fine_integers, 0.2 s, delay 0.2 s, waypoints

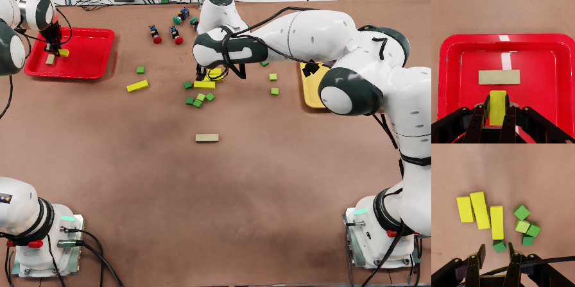R 535 43 82, 1 22 -98, -100 7 0, 44. L 692 626 47, 2 23 -97, 100 -9 0, 27. Camera -179 -14 1016, 41 0 -91, -2 -100 -1
53491,4273,8245,-20336,21718,2288,4400,69208,62648,4696,-21999,-20056,-2523,2732

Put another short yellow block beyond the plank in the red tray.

53405,4178,8451,-20252,21723,2327,4440,68963,62627,4664,-22161,-19883,-2480,0
